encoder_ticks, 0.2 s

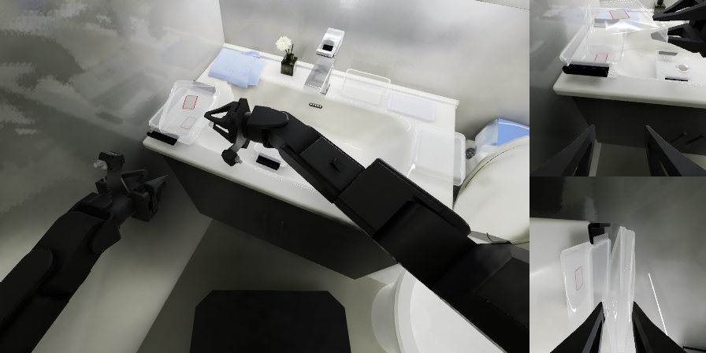R joints -35 2 48 -64 71 4 -31, 613 150 98, 32 94 -15, 0 16 99, 26. L joints -17 -37 -9 114 32 4 -24, 472 263 69, 86 -27 -45, -29 -96 1, 48. Torso joints 40. Base. Camera 220 25 510, 50 0 -86, 0 -100 0
1653,2074,2591,1314,2851,2097,1696,26,1858,1627,1944,3340,2412,2091,1773,48,40,0,0,2048

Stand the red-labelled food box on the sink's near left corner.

1644,2058,2594,1341,2853,2090,1698,0,1840,1627,1949,3340,2407,2088,1797,51,40,0,0,2048
